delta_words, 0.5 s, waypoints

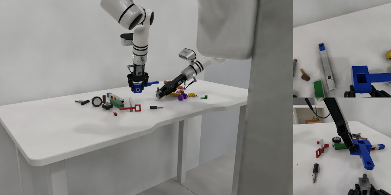R 66 289 1158, -80 56 -21, -28 -5 96, 22. L -38 245 1105, -6 88 46, 97 -6 25, 36. Camera 318, 0 26 97, 100 0 0

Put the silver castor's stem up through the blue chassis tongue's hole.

R left 4 down 9 near 2 tipnear 3 cw 2 close 22 L right 0 close 36
